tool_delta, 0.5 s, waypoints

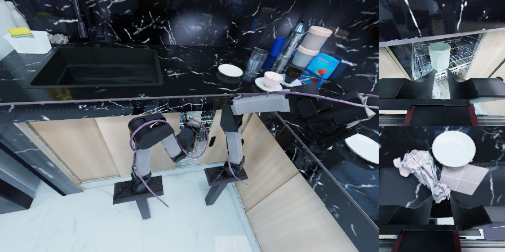R 537 389 354, 86 50 15, 17 0 -99, 49. L 93 603 616, 17 -16 97, 99 1 -17, 33. Camera 416, 8 72 69, 99 -11 0

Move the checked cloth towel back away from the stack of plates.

R505472499507501495493 L500500500500500500501
